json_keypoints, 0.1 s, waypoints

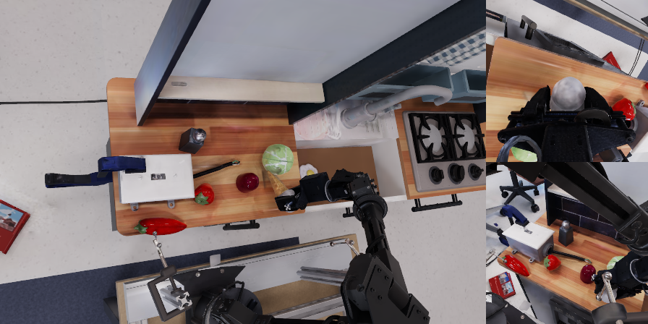R 191 -154 164, -1 37 -93, -38 86 35, 39. Camera 158 247 800, 15 -43 -89, -10 -90 42
{"arm": {"points": [191.9, -199.3, 275.3, 201.7, -179.4, 153.8, 179.3, -129.3, 174.2]}}

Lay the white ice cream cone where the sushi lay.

{"arm": {"points": [190.6, -199.3, 251.8, 197.2, -172.6, 132.8, 179.5, -133.4, 149.5]}}
